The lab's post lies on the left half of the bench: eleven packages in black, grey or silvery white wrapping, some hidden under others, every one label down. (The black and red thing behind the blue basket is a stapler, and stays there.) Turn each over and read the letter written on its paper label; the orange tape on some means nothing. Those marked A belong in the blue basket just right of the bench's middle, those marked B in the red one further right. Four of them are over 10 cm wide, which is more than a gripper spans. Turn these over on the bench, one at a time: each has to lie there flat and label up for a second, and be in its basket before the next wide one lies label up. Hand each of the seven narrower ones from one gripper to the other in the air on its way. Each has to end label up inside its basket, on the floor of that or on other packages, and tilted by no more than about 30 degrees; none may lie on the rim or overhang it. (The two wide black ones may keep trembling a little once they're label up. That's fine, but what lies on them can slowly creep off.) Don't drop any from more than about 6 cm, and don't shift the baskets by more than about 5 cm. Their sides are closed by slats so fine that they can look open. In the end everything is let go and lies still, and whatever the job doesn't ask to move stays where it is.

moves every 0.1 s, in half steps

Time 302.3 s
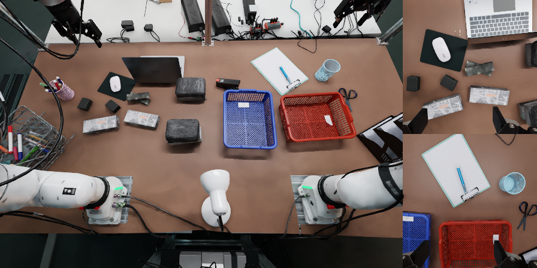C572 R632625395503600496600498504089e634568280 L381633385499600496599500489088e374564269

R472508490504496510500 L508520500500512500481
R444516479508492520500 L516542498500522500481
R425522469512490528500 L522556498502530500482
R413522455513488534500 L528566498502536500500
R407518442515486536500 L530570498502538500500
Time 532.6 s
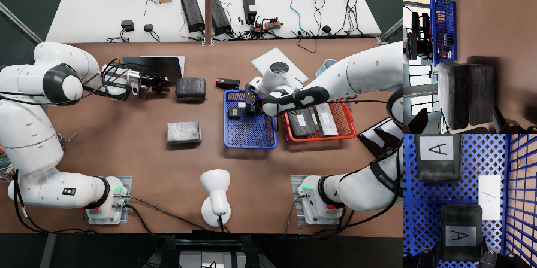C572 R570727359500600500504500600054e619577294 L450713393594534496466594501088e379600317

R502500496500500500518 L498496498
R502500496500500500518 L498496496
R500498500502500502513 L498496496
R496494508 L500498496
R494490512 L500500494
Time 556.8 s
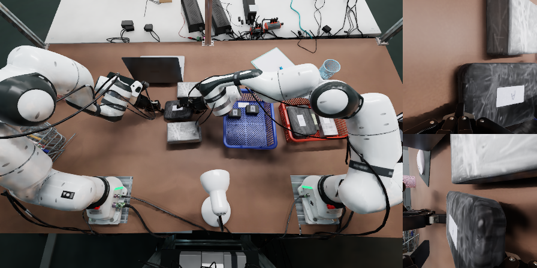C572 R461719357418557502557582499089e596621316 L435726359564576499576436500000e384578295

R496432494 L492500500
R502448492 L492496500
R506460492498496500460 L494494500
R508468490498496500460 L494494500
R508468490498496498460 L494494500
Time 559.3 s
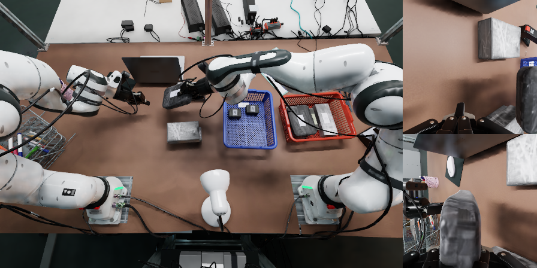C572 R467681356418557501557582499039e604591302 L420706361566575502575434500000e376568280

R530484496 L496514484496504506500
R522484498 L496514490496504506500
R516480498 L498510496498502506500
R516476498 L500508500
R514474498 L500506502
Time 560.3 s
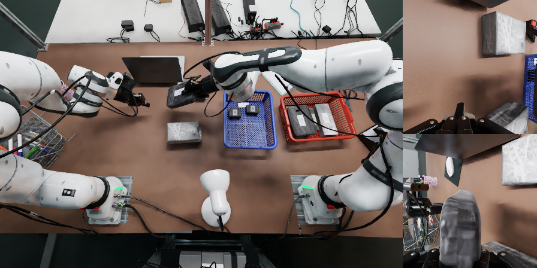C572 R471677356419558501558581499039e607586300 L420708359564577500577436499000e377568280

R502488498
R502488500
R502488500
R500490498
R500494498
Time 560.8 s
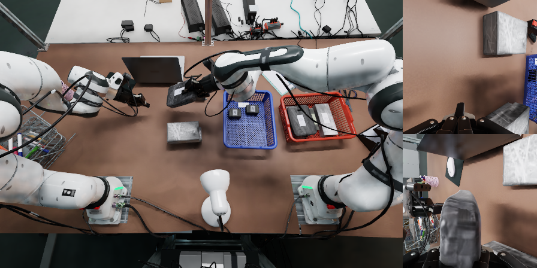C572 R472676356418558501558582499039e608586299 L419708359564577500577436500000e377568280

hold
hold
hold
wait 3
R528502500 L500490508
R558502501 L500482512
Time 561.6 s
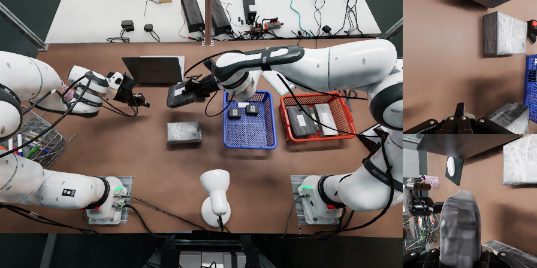C572 R473676356418558501558582499039e609585299 L419708359564577500577436500000e377568280

R586500499 L498476514
R578496497 L500476510
R582494495 L500472506502506500500
R584494491504496500490 L500468504506512500500
R590494489 L500462506510516500500
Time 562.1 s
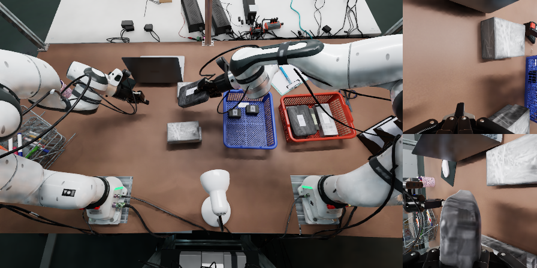C572 R488677356419558499558581498039e617580296 L419706362563578500578438496000e377568280

R574492491 L500464502508514498500
R578490493 L500462502510516498530
R580488493 L500462500514518498530
R588488493 L498460502516520500528
R570488495 L500464498512518500515
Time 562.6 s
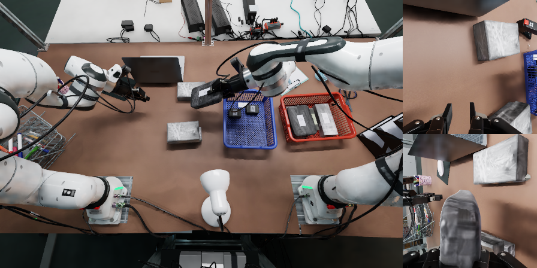C572 R504678356419559498559581498039e624574290 L418702365561579500578439486029e376568279

R574486497506498502490 L500462498512518500500
R576484497506498502490 L500460500514520500500
R584482497506498504490 L498460502516522500500
R568482499506500504490 L498464498512520498500
R572482501508500504490 L498464498512520498500
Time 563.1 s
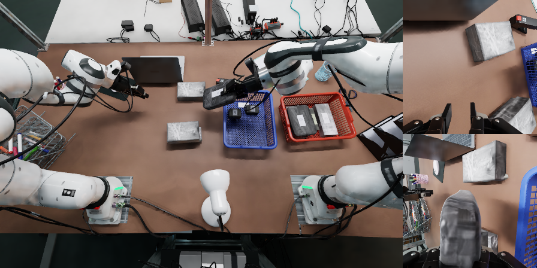C572 R519678355420559497560580498039e627569282 L418698367560580500578443474030e376567277

R574480501508500502490 L498464500514520498500
R582480503508498504490 L498460502516522500500
R566478507508500504490 L498464498512518500500
R570478509508500504490 L498464500512520500500
R574478507510500504490 L498464500512522500500
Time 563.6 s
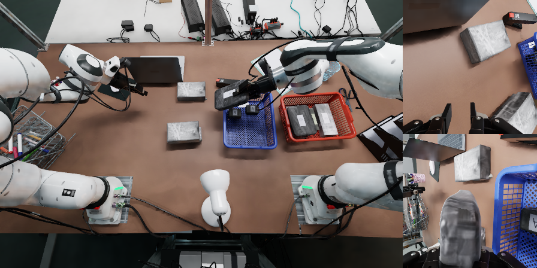C572 R533679354420560496560580498039e628566274 L418694369558581501576446462030e376566275

R582478505510498504490 L498462504514524500500
R566478507510498504490 L498466500512520498500
R566492509510498504490 L500468504512520498500
R566506507510498502490 L498468506512522500500
R574518507510496502490 L498468510514524500500
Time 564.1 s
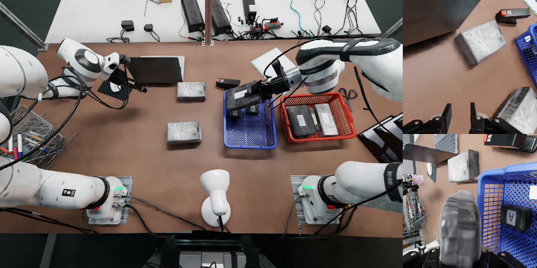C572 R547681353420560497560580498039e628565269 L418690372557582501572451451030e376566275

R556512507508496504490 L500472506510518500500
R536530509508496504490 L502478508510518500500
R514550510508494504490 L502486510512522500500
R502572510508494504490 L504490514512524500500
R496564516508494504490 L504492512510520500500
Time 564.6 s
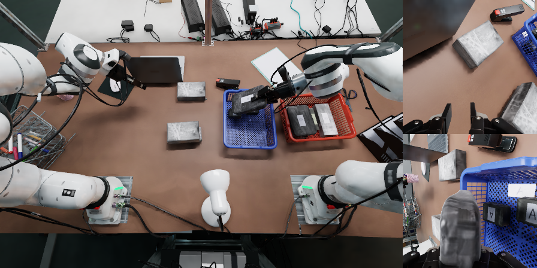C572 R556689351421561497561579499039e631566272 L417688375555583501567456440030e376566275

R484572520506496506490 L508506516512524500500
R474574524506496506490 L512518522514530502500
R470562528506498506490e517538586 L514530526518534504500
R468548529506498506490e511534574 L516540530518536504500
R469528534508500506490 L515544532520536504500
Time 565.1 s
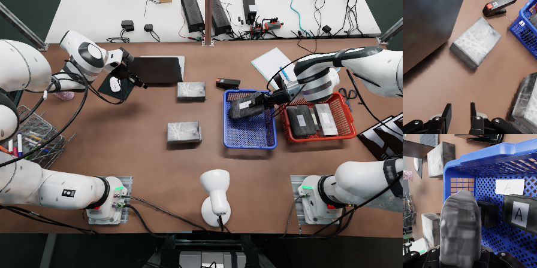C572 R555700350421561495561579499039e634569283 L419691378554584500557464426030e377568279

R473514534508500506490 L516546530520536506500
R469508534508502506540 L516546530522536506500
R465510533508502504540 L518544528522536506500
R491494532508502504540 L518542526520538504500
R517476532508502504540 L516542526520536504500
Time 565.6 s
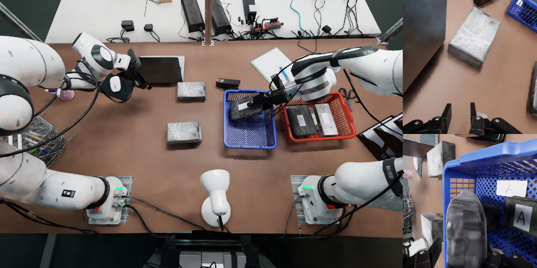C572 R554701351421560495561580500067e634570285 L421699383550586500541476412030e379571287

R521474532508502504528 L512530520514528502500
R522486528508500494515 L510532520514528504500
R516500520508498484500 L512534520516530504500
R510512514508498474500 L514538522518534504500
R508518512507498468500 L518544522520536504500
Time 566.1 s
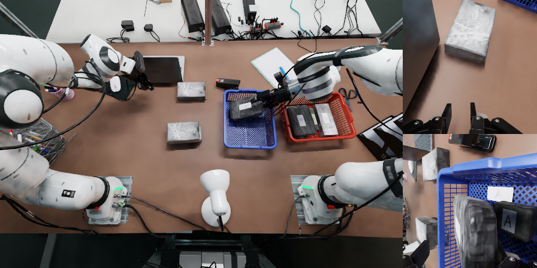C572 R559702353424565496565576500089e634570283 L423705386547588500525486404030e380575292

R504520510507498466500 L518546522520536504500
R502518510507498464500 L518548520518538504500
R504514510507498466500 L518548518518538504500
R506514510507500466500 L518548518518538504500
R506512510507500468500 L518548514512528502500
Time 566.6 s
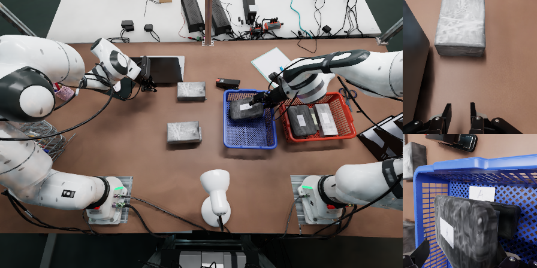C572 R561707353440580496580560501089e631569282 L425713388544590500505497400030e382579298

R508512510506500470500 L518544510508516500500
R506506510506498478500 L514534506504510498500
R506504510506498482500 L512528506502506498500
R506502510506500484500 L512522504
R506502512506500484500 L512520506
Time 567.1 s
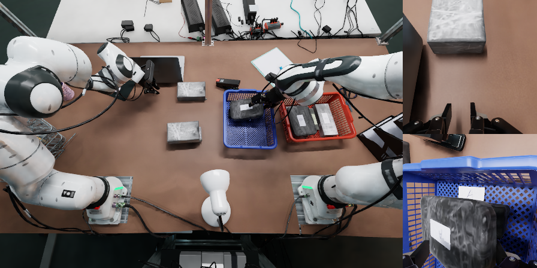C572 R563709353450587496587550501089e629569282 L427719389543590499500499400030e383582302

R504500510506500484500 L514520504
R500498510506498488500 L512516504
R502498510506498484500 L510510504
R504502510506498480500 L508504504
R506502512508500478500 L508502504
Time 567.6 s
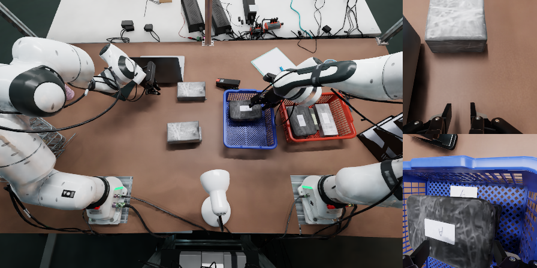C572 R564711353459591496591541502089e628569282 L428721389543590499500499400030e383583303

R502502510508500480500 L506500504
R500498510508498486500 L506500502
R500496510506498490500 L504502502
R500494512506498494500
R498494512506498496500
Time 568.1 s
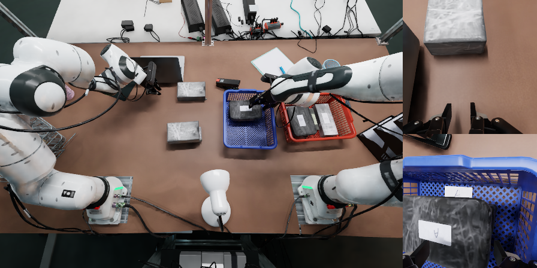C572 R565712353465594497594535502089e627569282 L429722389543590499498500400030e383584303

R496494510506498498500
R496494510506498498500
R494494510
R496494506
R498496504
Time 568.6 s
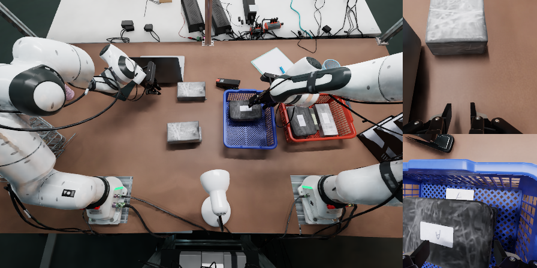C572 R564711354466594499594534504089e626569281 L429722390544590499499500400030e383584304

hold
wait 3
R504490500
R510478500
R516458500
R520440498
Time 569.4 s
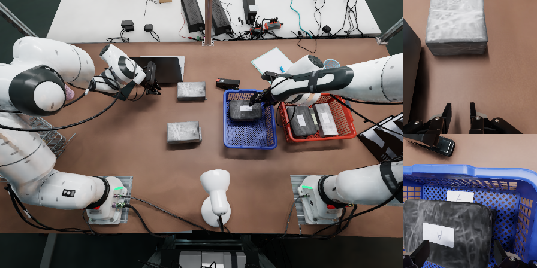C572 R565708355466594500594534504089e626568278 L429722390544590499499500400030e383584304

R526400496
R532366495
R494360512
R454370529
R450416525512466502500
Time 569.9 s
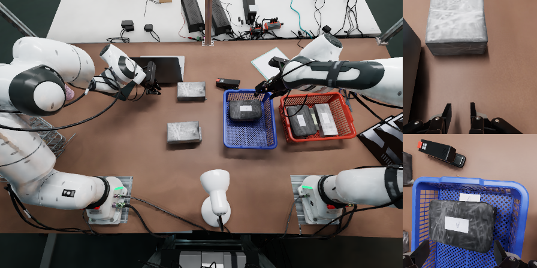C572 R567689357467594500594533503089e626564264 L429722390544590499499500400030e383584304

R460462517522428502500
R478496506530400502460
R490510502534386503460
R464508517526406504460
R437506533518430504460
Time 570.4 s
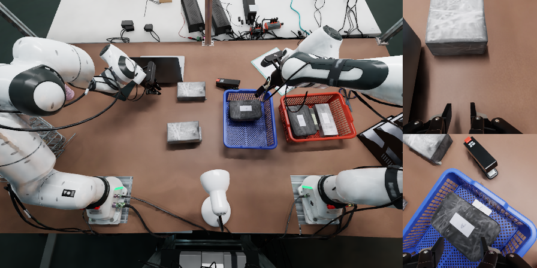C572 R562682359468595502577525559051e626564263 L429722390544590499499500400030e383584304

R411506547512446506476
R419508543506462508482
R413518549506466510500
R413524557506464510500
R403528562510462510500
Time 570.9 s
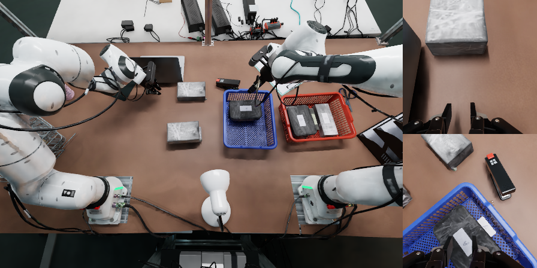C572 R551682365468595502562520576031e625566272 L429722390544590499499500400030e383584304

R417524553506470510500
R413526553506470510500
R413528557506466510500
R403528562510462510500
R419526553506470510500
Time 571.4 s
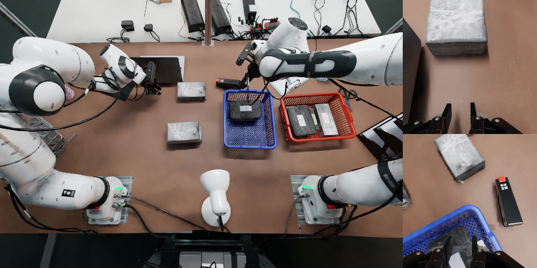C572 R539684372466594502547515587031e623571284 L429722390544590499499500400030e383584304

R417532553506470510500
R415536557508468510500e473560586
R405538562510464510500
R423534553508470508500
R423544551508470508500
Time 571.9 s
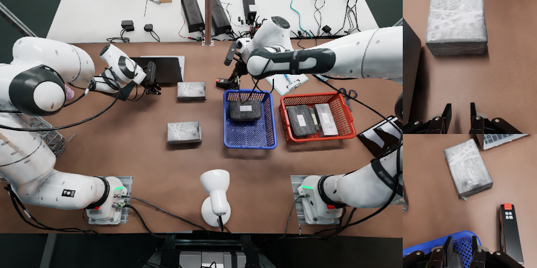C572 R526687379464593502532510594031e619578295 L429722390544590499499500400030e383584304

R425554553510468508500
R419562557512464508500
R433554549508472508500
R437568541508472508500
R443582537510468508500
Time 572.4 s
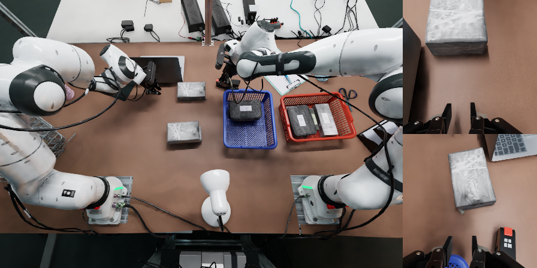C572 R516695384462593502515504599031e615587303 L429722390544590499499500400030e383584304

R447588533512466506500
R456576529508472506500
R462572525504482506500
R468564523502490506500
R472558522500494506500
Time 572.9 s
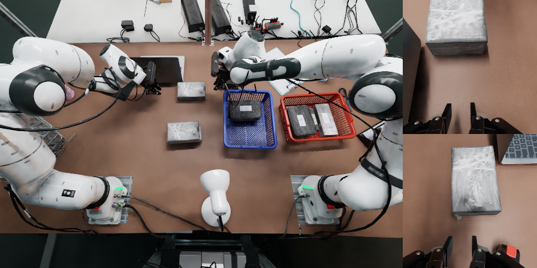C572 R510706386461592502504500600031e611595309 L429722390544590499499500400030e383584304

R476554518500494506500
R478548518500494504500
R482544518500494504500
R482540518500496504500
R482540518500496506500
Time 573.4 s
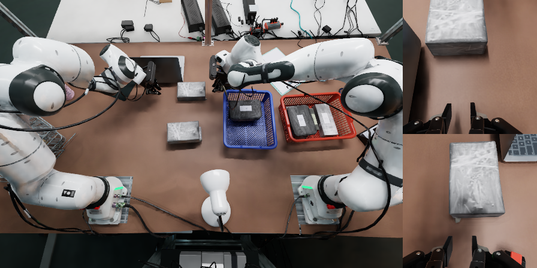C572 R508711386461592501504500600031e609598311 L429722390544590499499500400030e383584303

R482540516500496506500
R484540516500496504500
R486534516500496504500
R488528516500496504500
R488524516500496504500
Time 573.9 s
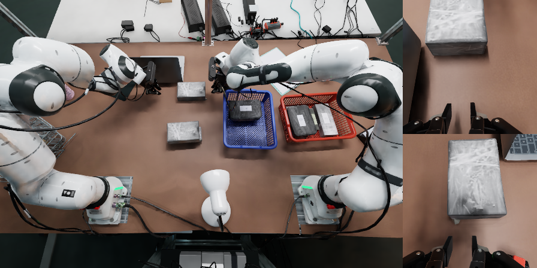C572 R508714386461592501504500600031e608600312 L429722390544590499499500400030e383584303

R490522514500496504500
R490522514500496504500
R490522514500496504500
R490520512
R492516510
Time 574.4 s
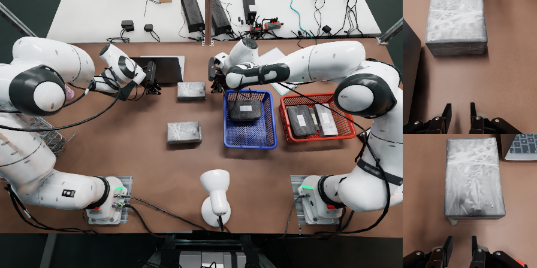C572 R507716387461592501502500600031e608602313 L429722390544590499499500400030e383584303

R494508506
R496500500
R496492498
R498490494
R500492494
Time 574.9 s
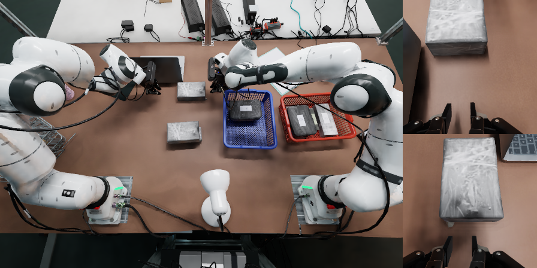C572 R506717389459591501502500600031e608604314 L429722390544590499499500400030e383584303

R502494494
R504494494
R504496494
R506496494
R506496496
R506496496
R506496496
R508516496498498500500 L502502498
R508538498498494500500 L504504498
R504542498 L508506498
R496544502 L510508498502498500500
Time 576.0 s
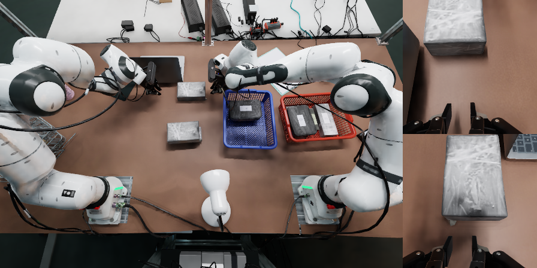C572 R507719388460592500500500600031e608605315 L429722389544590499499499400030e383584303

R482536504 L512510498
R468528507 L512512500
R450520511 L510514502
R432516513 L510514504
R422516513 L510516504504496502500
